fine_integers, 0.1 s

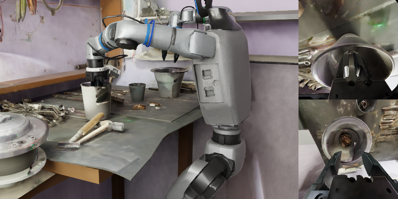R 293 -229 164, 13 9 -99, 99 -3 13, 50. L 324 195 63, -1 -1 -100, -96 27 1, 11. Camera -367 951 272, 53 -82 -21, -84 -54 -1
29294,-22921,16367,22221,21606,2438,4966,32446,19479,6345,18914,-24899,57,1072

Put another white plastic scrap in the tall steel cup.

29271,-22924,16340,22229,21606,2431,4984,32553,19658,5422,18913,-24983,-156,647
